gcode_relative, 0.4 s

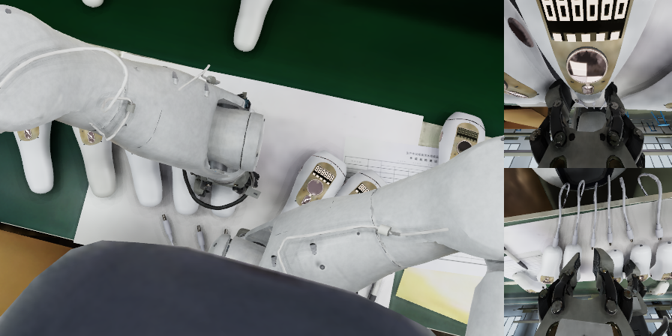R 201 -10 63, 12 0 -99, 12 99 2, 23. L 299 62 27, -12 -1 -99, 6 -100 0, 59. Camera 190 -10 974, 16 4 -99, 24 -97 0

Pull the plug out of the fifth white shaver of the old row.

T1 G91 G1 X6.0 Y-52.7 Z4.6 A1.4 B0.2 C-3.8 S23.7
T2 G91 G1 X0.3 Y-2.6 Z27.6 A0.0 B0.0 C-0.4 S58.5
